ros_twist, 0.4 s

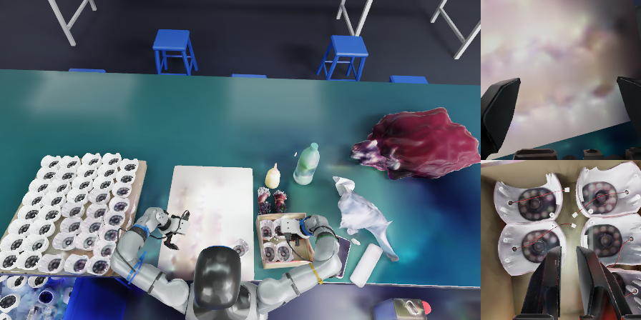R 250 -232 93, 2 49 -87, 100 -2 1, 12. L 237 177 99, -15 -44 -89, -97 24 4, 81. Camera -148 -29 1180, 57 -1 -82, 1 -100 2

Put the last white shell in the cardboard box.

right_twist: {linear: {x: -0.001, y: -0.001, z: 0.031}, angular: {x: 0.00, y: -0.01, z: 0.00}}
right_gripper: {position: 0.012}
left_twist: {linear: {x: 0.000, y: 0.000, z: 0.000}, angular: {x: 0.00, y: 0.00, z: 0.00}}
left_gripper: {position: 0.082}
